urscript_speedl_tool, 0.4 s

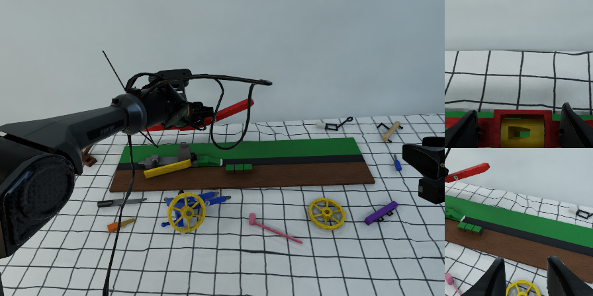R 234 259 251, -30 42 86, 94 -1 34, 26. L -111 421 543, 0 71 71, 100 -2 2, 50. Camera 550, -4 70 72, 100 5 0

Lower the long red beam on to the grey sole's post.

speedl(in_tool([0.000, 0.000, 0.000, 0.00, 0.00, 0.00]), a=5) # right
rq_move(187) # right
speedl(in_tool([-0.071, 0.080, -0.041, 0.00, 0.00, 0.01]), a=5) # left
rq_move(144) # left
